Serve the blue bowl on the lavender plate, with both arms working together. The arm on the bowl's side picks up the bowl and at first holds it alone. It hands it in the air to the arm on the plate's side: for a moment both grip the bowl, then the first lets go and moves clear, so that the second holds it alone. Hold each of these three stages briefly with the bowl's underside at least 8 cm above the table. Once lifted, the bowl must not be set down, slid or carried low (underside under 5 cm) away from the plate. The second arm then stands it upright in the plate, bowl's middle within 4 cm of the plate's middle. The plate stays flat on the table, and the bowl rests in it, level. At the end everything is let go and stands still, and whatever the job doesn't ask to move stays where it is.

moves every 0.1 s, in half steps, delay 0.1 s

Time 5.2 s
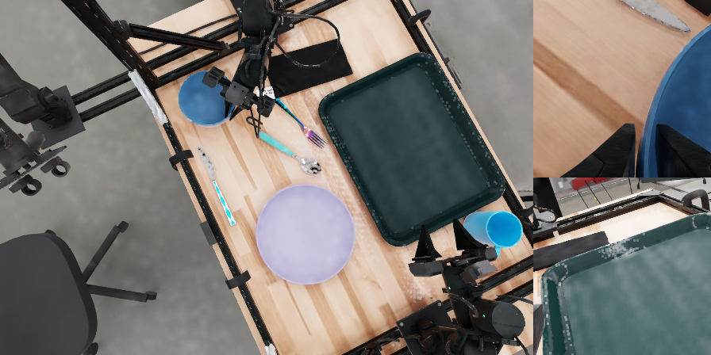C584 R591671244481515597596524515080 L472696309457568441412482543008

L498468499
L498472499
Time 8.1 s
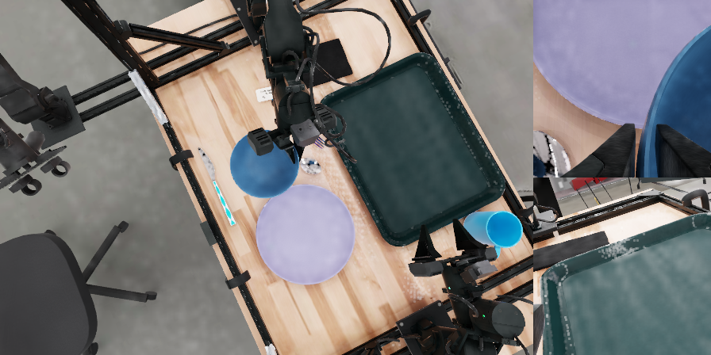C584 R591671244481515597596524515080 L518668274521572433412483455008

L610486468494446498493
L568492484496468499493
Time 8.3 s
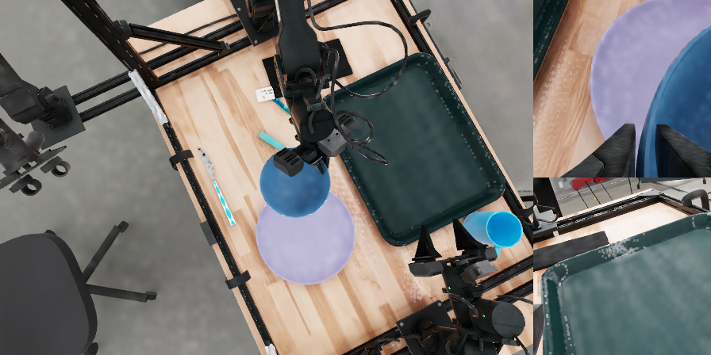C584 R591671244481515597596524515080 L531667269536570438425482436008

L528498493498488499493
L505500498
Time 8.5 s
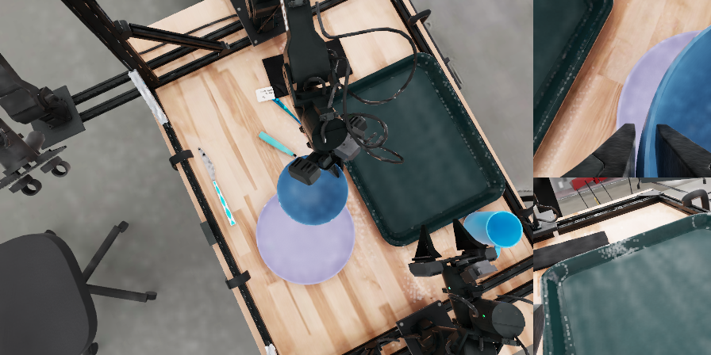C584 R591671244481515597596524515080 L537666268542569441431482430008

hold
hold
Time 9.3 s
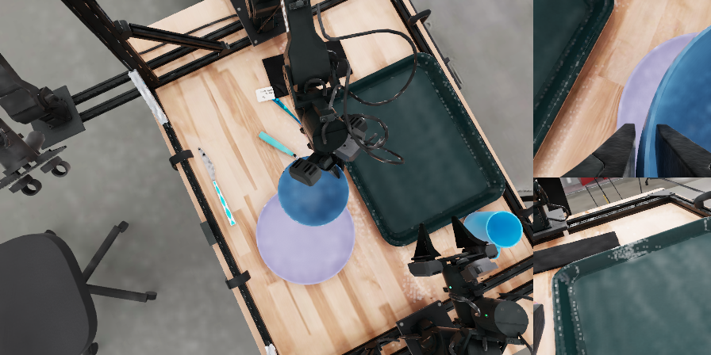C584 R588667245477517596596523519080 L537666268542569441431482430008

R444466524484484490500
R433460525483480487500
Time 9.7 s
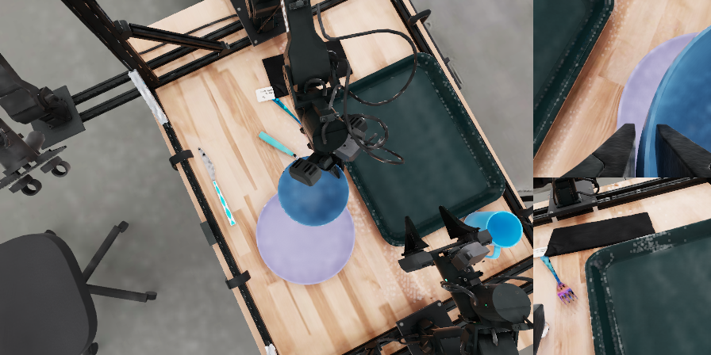C584 R576661250468530590594519528080 L537666268542569441431482429008

R402462511480474478500
R396462505484474475500
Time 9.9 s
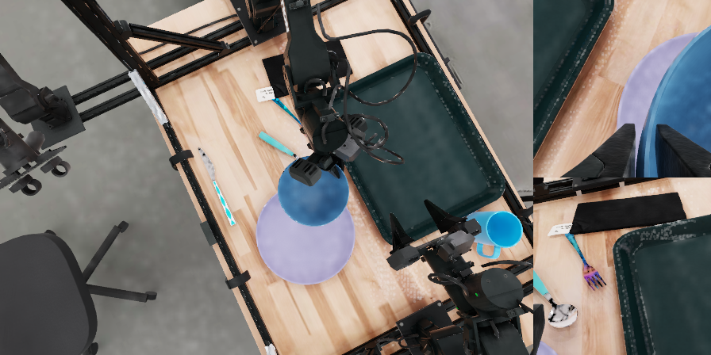C584 R567657252462539584592515535080 L537666268542569441431482429008

R393466495486474474500
R392468486487472472500
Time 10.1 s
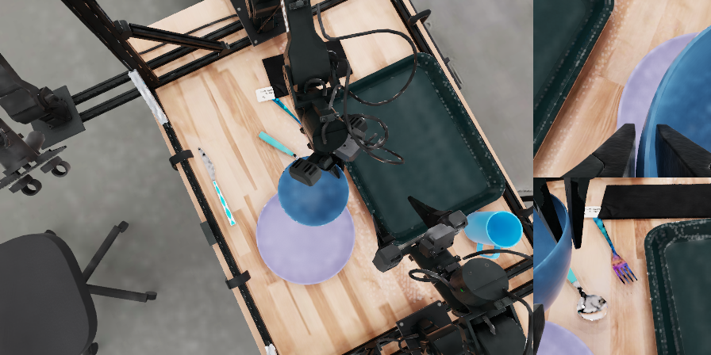C584 R556654252458547578590509543080 L537666268542569441431482429008

R393472478489472471500
R398474471493472472500
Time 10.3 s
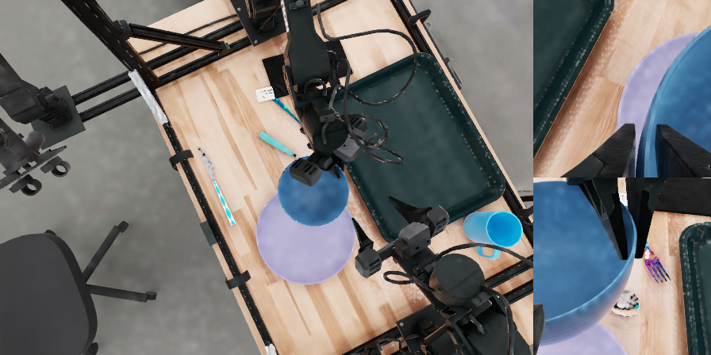C584 R545650250456554571586502552080 L537666268542569441431482429008

R406478466495474473500
R418480463496476475500
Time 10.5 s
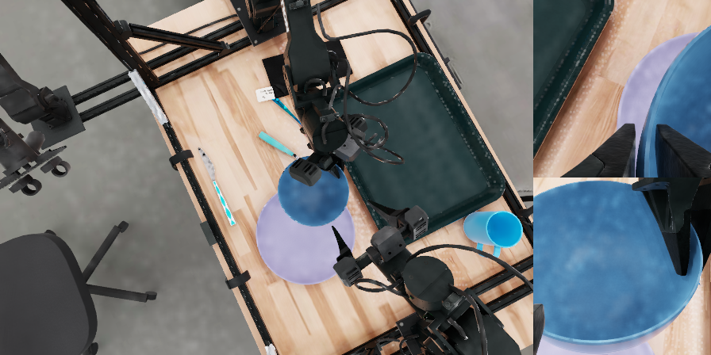C584 R535648247454560565580495560080 L537666268542569441431482429008

R431484462499480478500
R446488467501484481500
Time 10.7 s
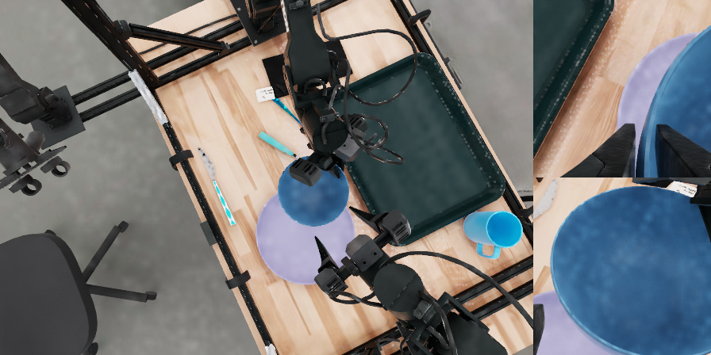C584 R526646243454565561574489567080 L537666268542569441431482429008

R460492475501488485500
R478496485501492492500
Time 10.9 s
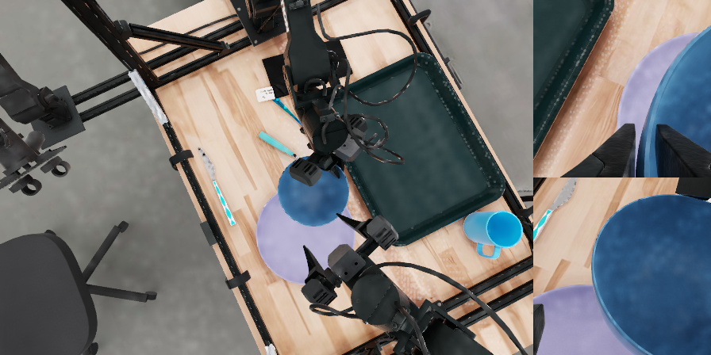C584 R521645240455567559569485570080 L537666268542569441431482429008

R491500495
hold
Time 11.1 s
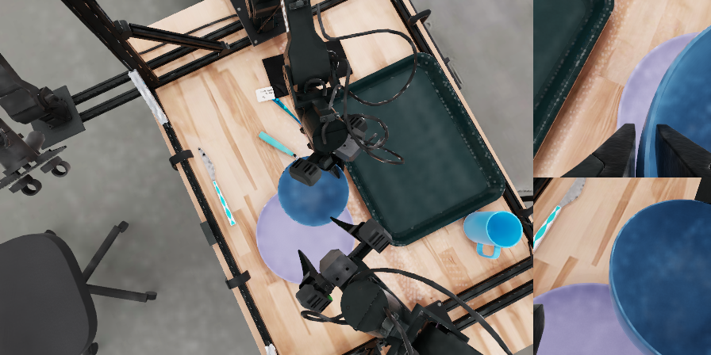C584 R519645238455568558567483572080 L537666268542569441431482429008

hold
hold
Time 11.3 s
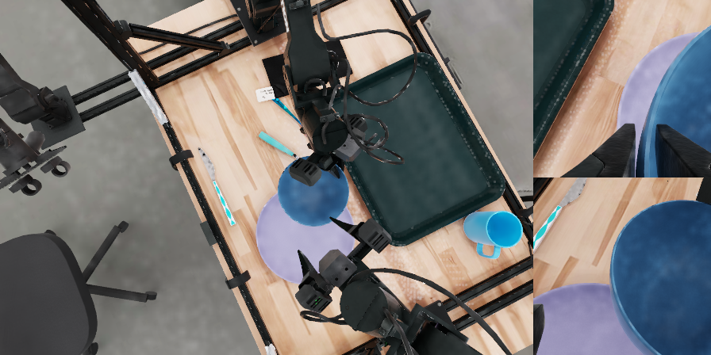C584 R519645238455568558567483572080 L537666268542569441431482429008

hold
R491512507
R469538527
R449574547496500499500
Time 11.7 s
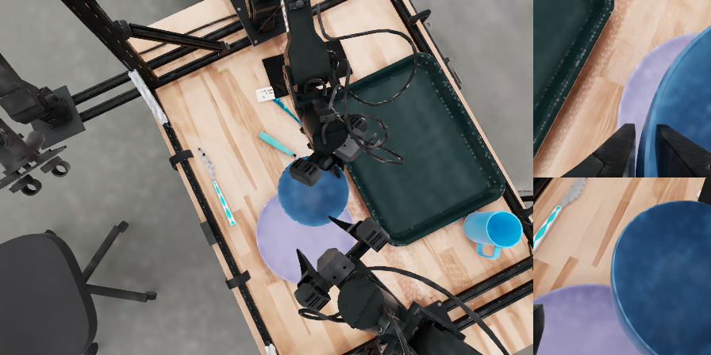C584 R518646240455568558567483572080 L537666268542569441431482429008

R441598557
R449596552496500499500
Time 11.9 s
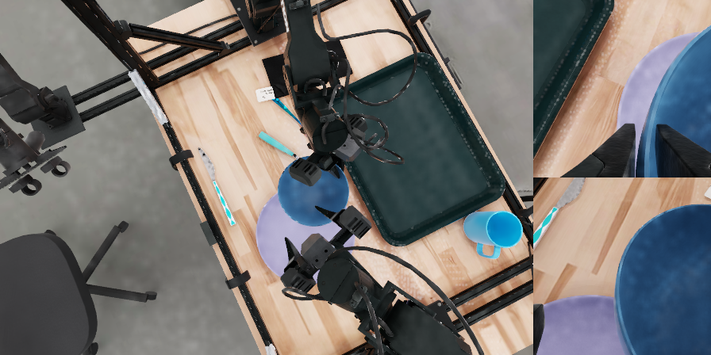C584 R512655245456569557567483572080 L537666268542569441431482429008

R468568535
R488530515
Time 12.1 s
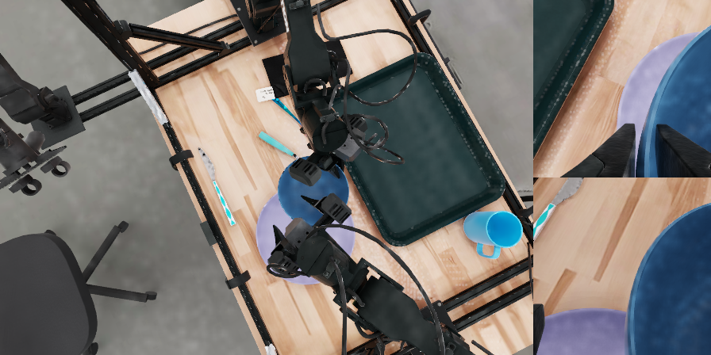C584 R508664250456570557567484572080 L537666268542569441431482429008

R497506501
hold
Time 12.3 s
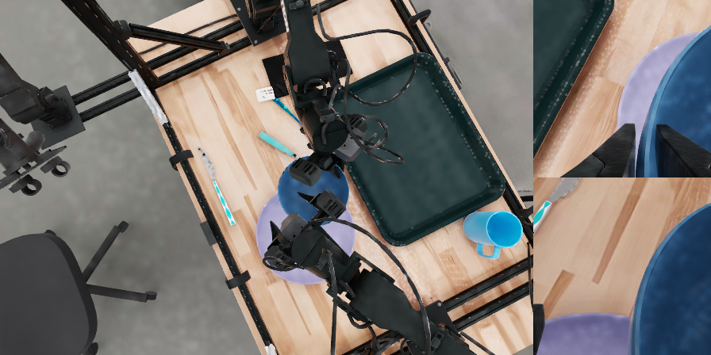C584 R507666251457570557567484572080 L537666268542569441431482429008

hold
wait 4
R500500500498500499460
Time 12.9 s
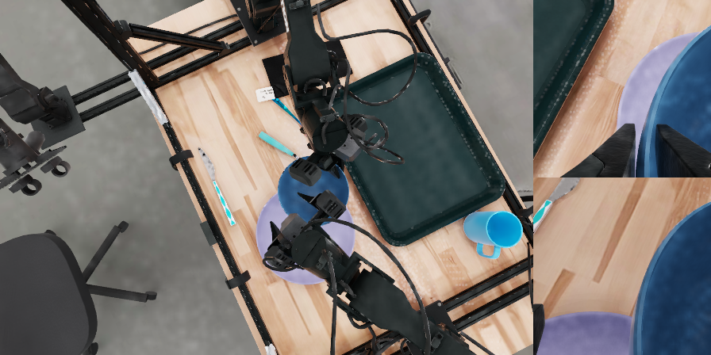C584 R507666251457570556567484572080 L537666268542569441431482429008

R500500500498500499460
R499498502500500500460
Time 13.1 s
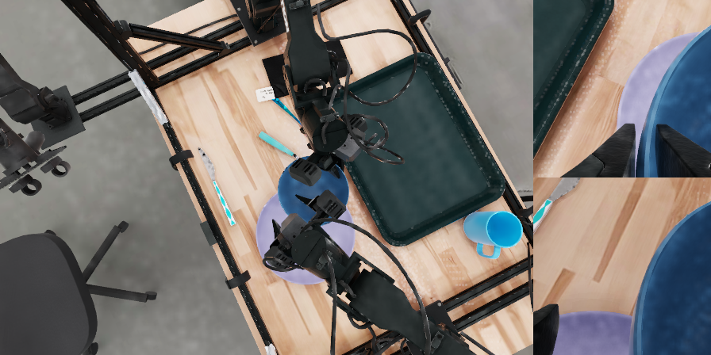C584 R507666251457570556567484572058 L537666268542569441431482429008

R499500502500500500460
R500502500500500500464
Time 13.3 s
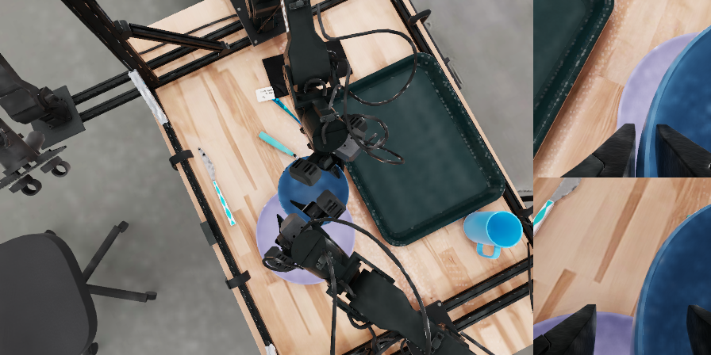C584 R507666251456570556567484572029 L537666268542569441431482429008

R500502500500500500480
R500500500500500500490
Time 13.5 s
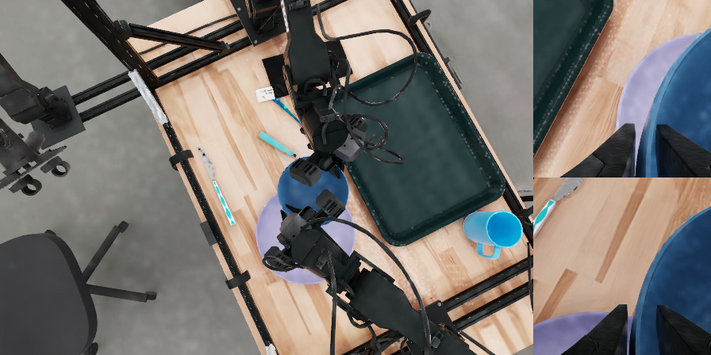C584 R507666251456570556566484573011 L537666268542569441431482430008

R502498501500502500490
R502498501500500500491
hold
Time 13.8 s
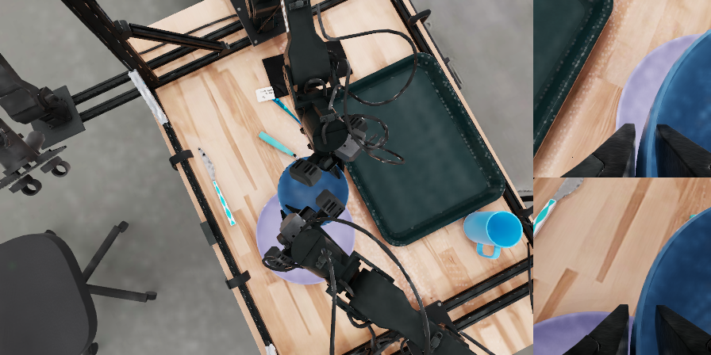C584 R507666251456571555566484573011 L537666267542569441431482430008

hold
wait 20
L500500500500500500540
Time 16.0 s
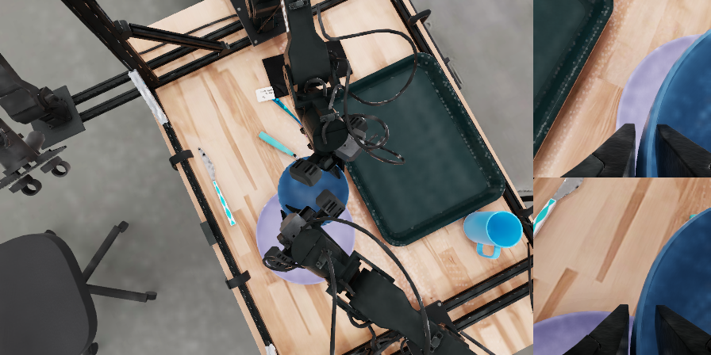C584 R507666251456571555566484573011 L537666268542569441432482430008

L500498500500500500540
R499500502500502500493 L500500500500500500540
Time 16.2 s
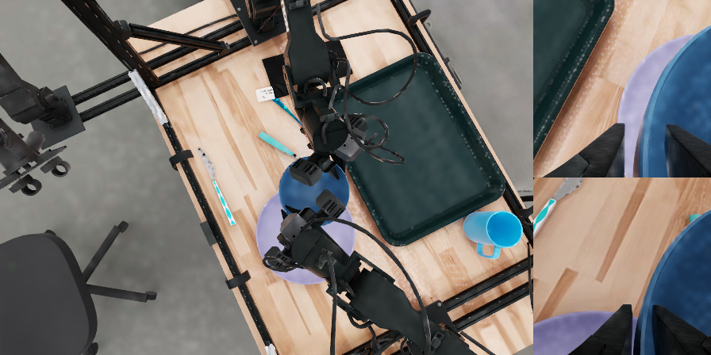C584 R507666251456571556567484573008 L537666268542569441432482429026

R498500499500500500493 L503496499498498499520
R500500500500500500493 L500500500500500500507
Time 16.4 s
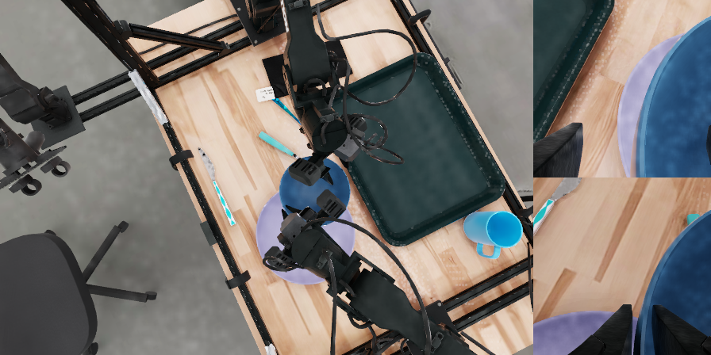C584 R507666251456571556567484573008 L537666268542569441431482429052

hold
hold
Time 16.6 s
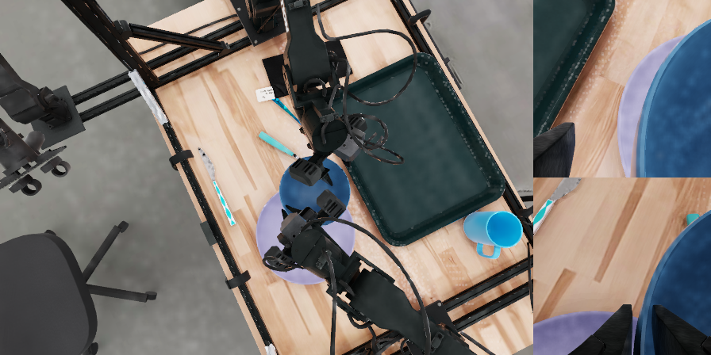C584 R507666251456571556567484572008 L537666268542569441432482429055

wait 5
L495490502
L480466514
L463436531
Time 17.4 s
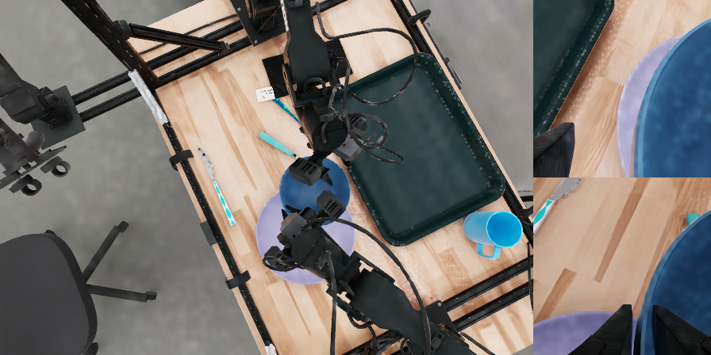C584 R507666251456571556567484572008 L536665268542569441431482429055

L450412550
L446404567
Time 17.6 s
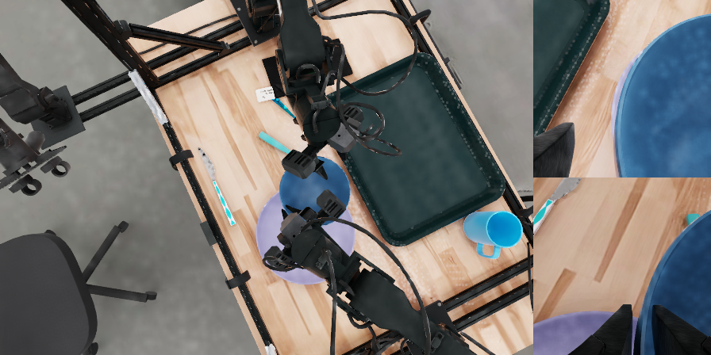C584 R507666251456571556567484572008 L532657272542569441431482430055

L446406578
L453418581
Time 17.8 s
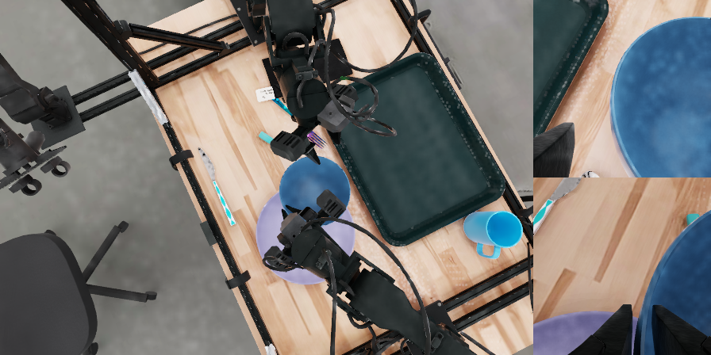C584 R507666251456571556567484572008 L526647279542569441431482430055

L466434571
L478460547
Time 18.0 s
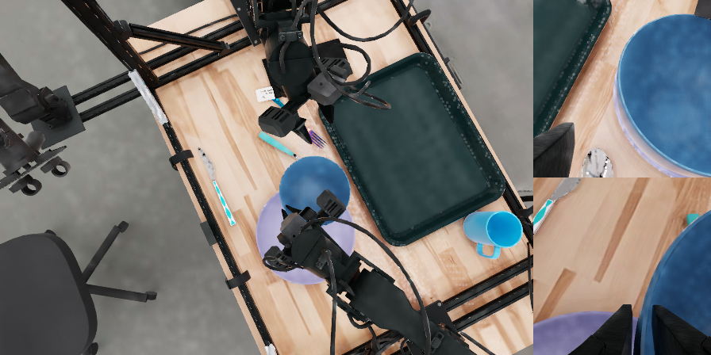C584 R507666251456571556567484572008 L522639287542569441431482430055

L492484521
L499498504
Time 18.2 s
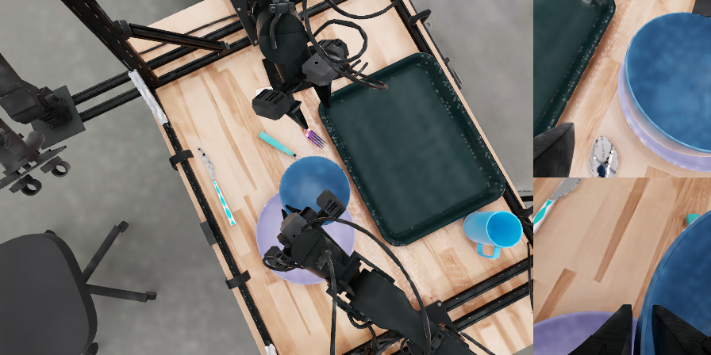C584 R507666251456571556567484572008 L520635291542569441431482430055

hold
hold
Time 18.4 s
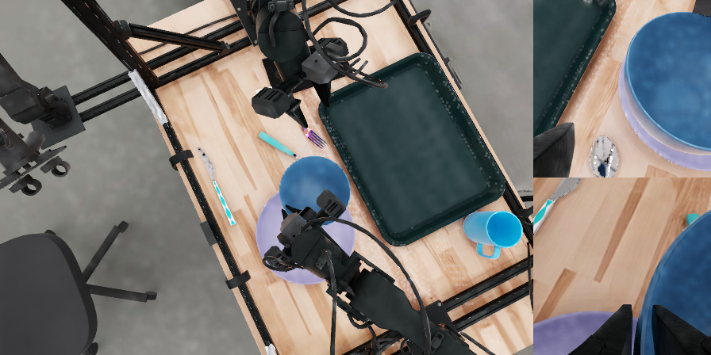C584 R507666251456571556567484572008 L520635291543569441431482430055

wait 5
R499506491
R497518473500496500493
R498534448502492501493
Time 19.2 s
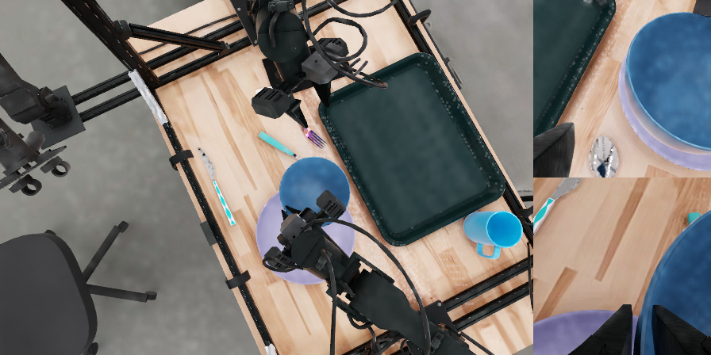C584 R507667249456571556567484573008 L520635291543569441431482430055

R503546429502488501493
R509554418502488501493
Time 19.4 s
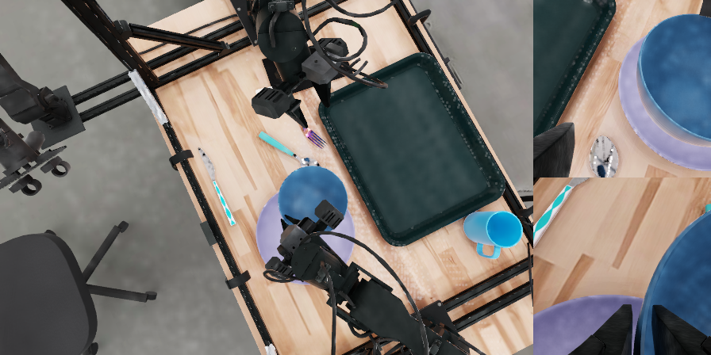C584 R507671244454570555564484575008 L520635291543569441431482430055

R511556417502488501493
R517554423502488501493
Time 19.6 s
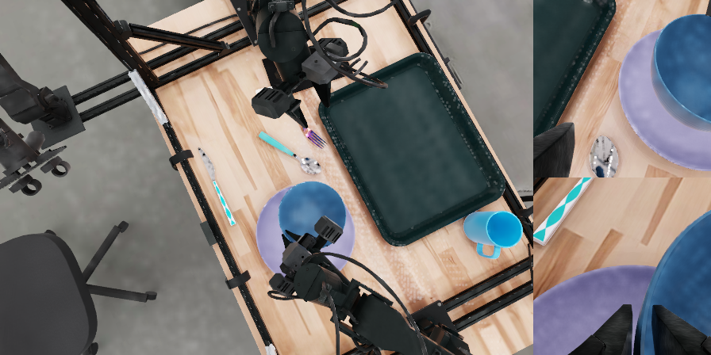C584 R508676235452570553561483578008 L520635291543569441431482430055

R518542439501490503493
R514526462
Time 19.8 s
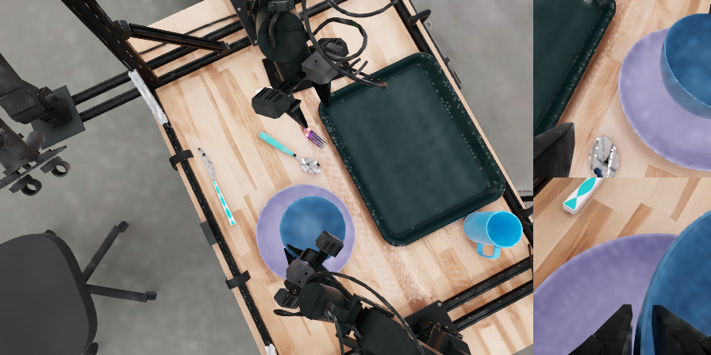C584 R509681227449569551557483580008 L520635291543569441431482430055

R507510488
hold
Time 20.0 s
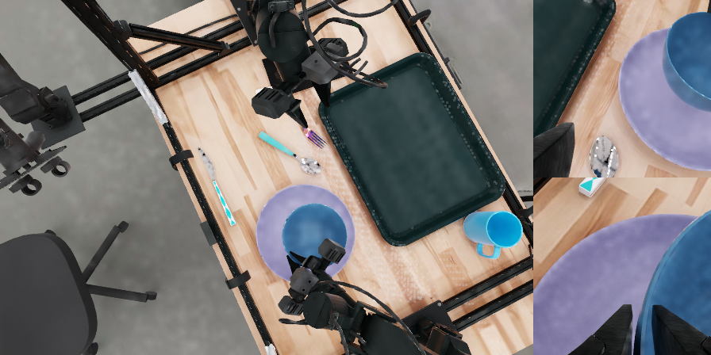C584 R510683224448569551556483581008 L520635291543569441431482430055

hold
hold
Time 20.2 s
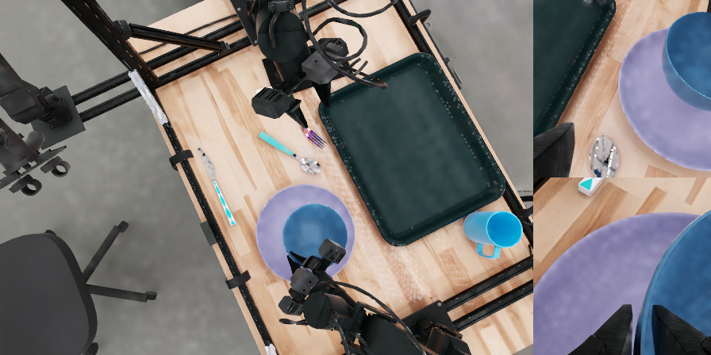C584 R511683224448569551557483581008 L520635291543569441431482430055

hold
R498508499
R496518499
R496526499
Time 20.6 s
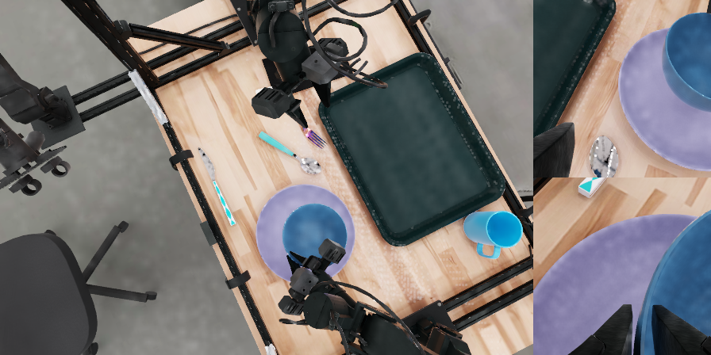C584 R510684225448568551557483581008 L520635291543569441431482430055

R496522499
R496520499
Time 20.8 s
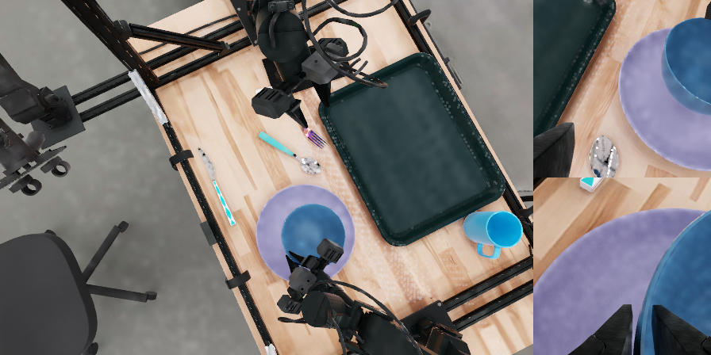C584 R510686224448568551557483581008 L520635291543569441431482430055

R498518499
R500516500
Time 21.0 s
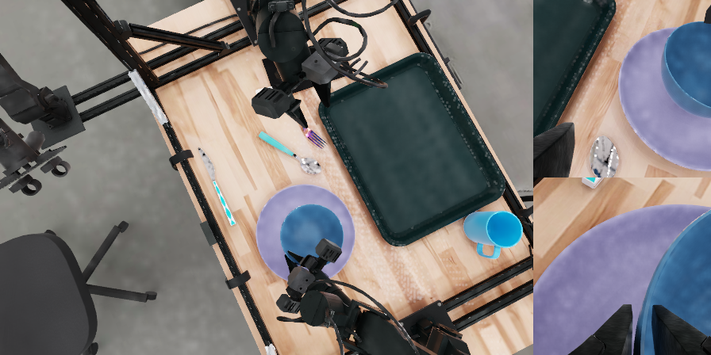C584 R509688224448568551557483581008 L520635291543569441431482430055

R498514499
R498514499
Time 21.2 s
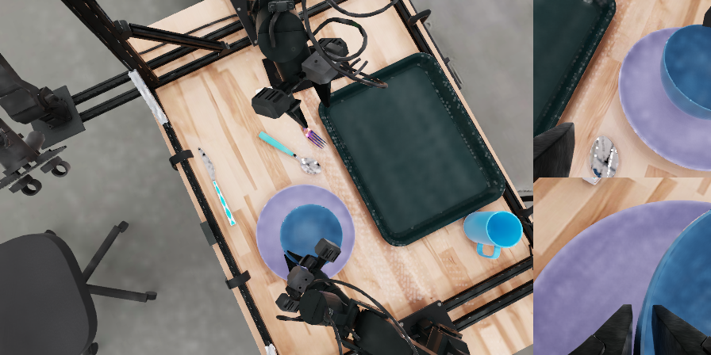C584 R509689224448568551557483581008 L520635291543569441431482430055

R500514500
R499512497
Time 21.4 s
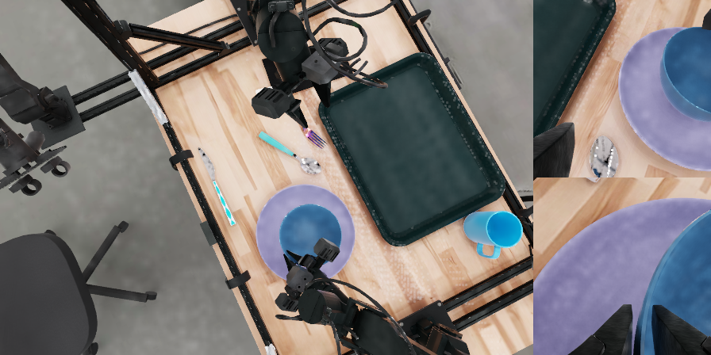C584 R509690224448568551557483581008 L520635291543569441431482430055

R499514497
R500512500
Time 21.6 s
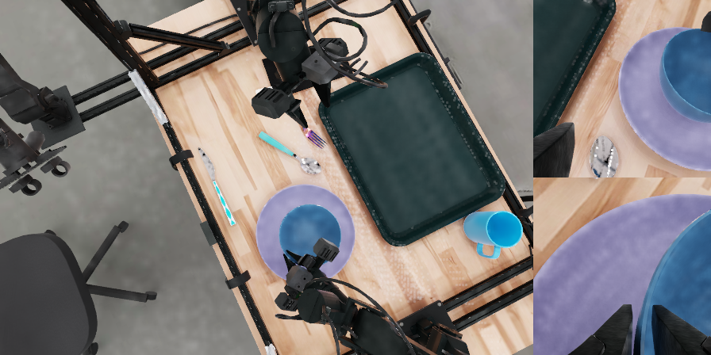C584 R509691224448568551557483581008 L520635291543569441431482430055

R500512500
R500512500
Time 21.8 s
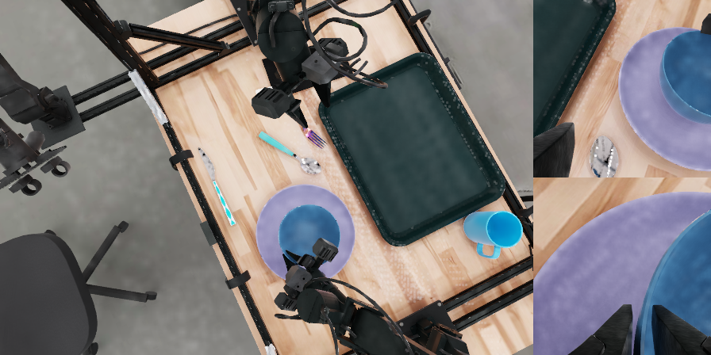C584 R509692224448568551557483581008 L520635291543569441431482430055

R500512500
R498512499
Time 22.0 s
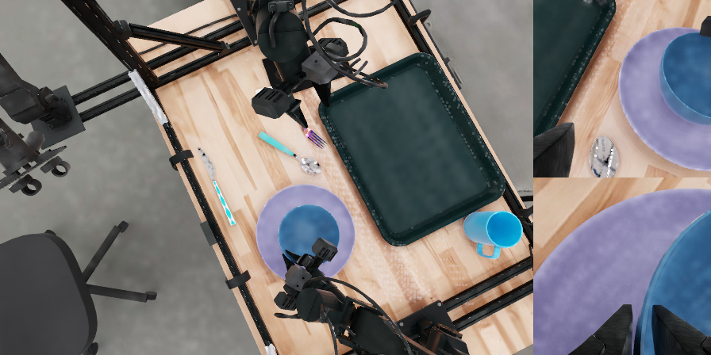C584 R508693224448568551557483581008 L520635291543569441431482430055

R500512500
R499512497
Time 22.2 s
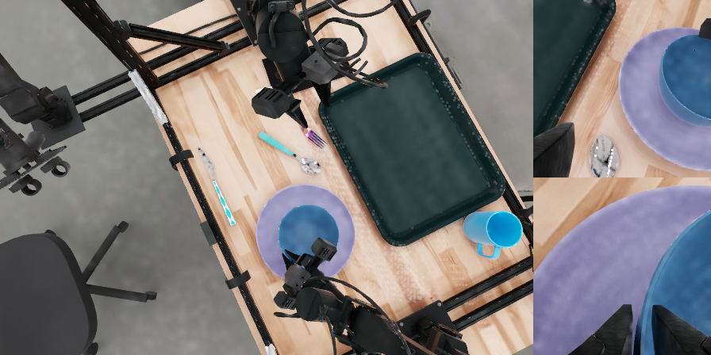C584 R508694224448568551557483581008 L520635291543569441431482430055

R501510498
R501506498
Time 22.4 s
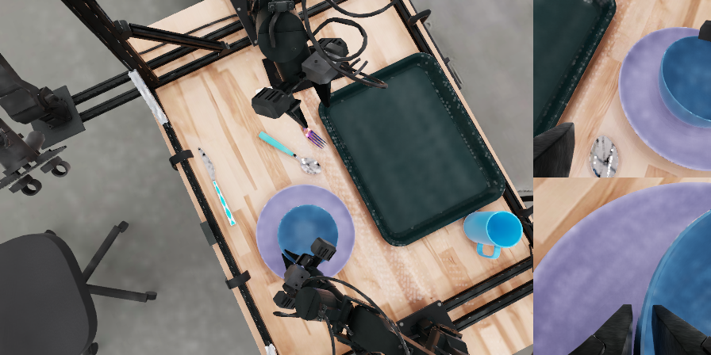C584 R508695224448568551557483581008 L520635291543569441431482430055

R502504501
hold
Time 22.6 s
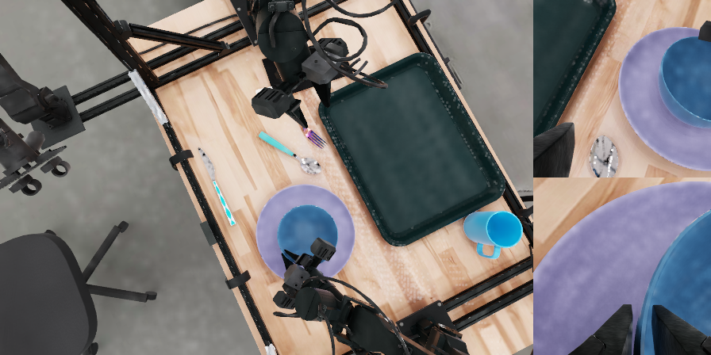C584 R508695224448568551557483581008 L520635291543569441431482430055

R501504498
hold
R500502500500500500540
R503504499501498498540
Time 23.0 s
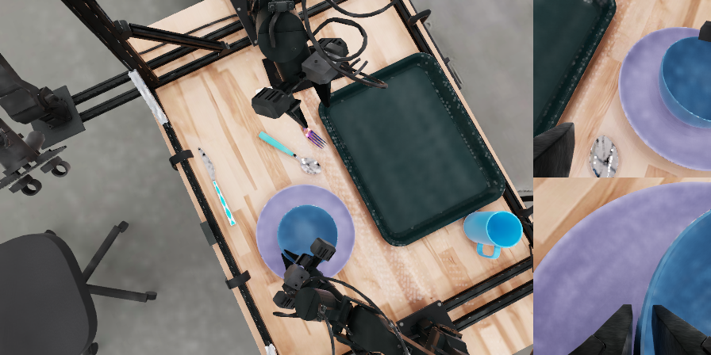C584 R508695224448568551557483581012 L520635291543569441431482430055

R501502498501498498540
R500500500500500500521
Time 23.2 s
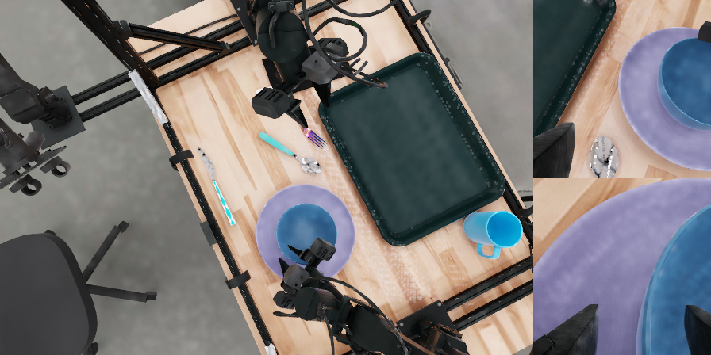C584 R508696224448568551557483581042 L520635291543569441431482430055

R500500500500500500508
hold
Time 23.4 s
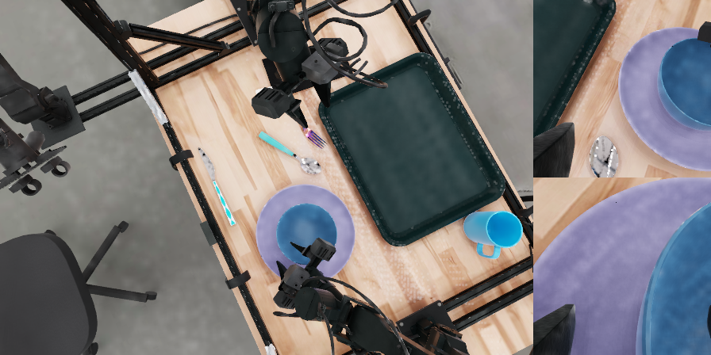C584 R508696224448568551557483581055 L520635291543569441431482430055

hold
hold
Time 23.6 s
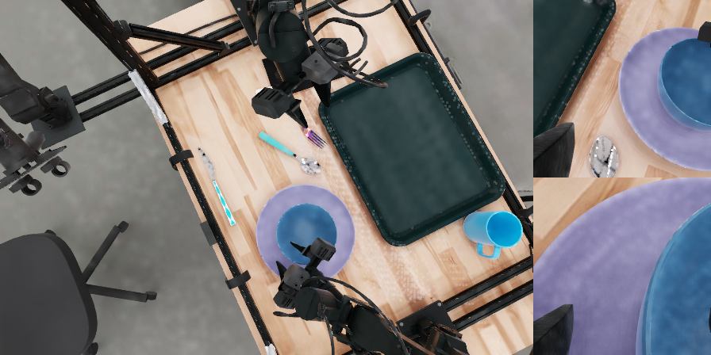C584 R508696224448568551557483581056 L520635291543569441431482430055

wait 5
R497488501
R493458502
R490422503
